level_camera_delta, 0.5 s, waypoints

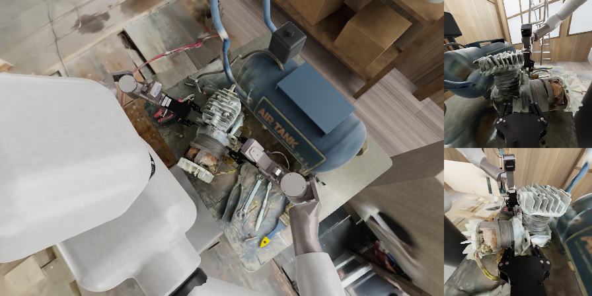R 38 758 223, -64 45 62, 64 -11 76, 37. L -81 757 314, 89 14 -44, -45 15 -88, 37. Camera 896, 0 96 27, 100 0 0

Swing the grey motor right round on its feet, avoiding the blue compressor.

R483497478504512514499 L513496513511516509499
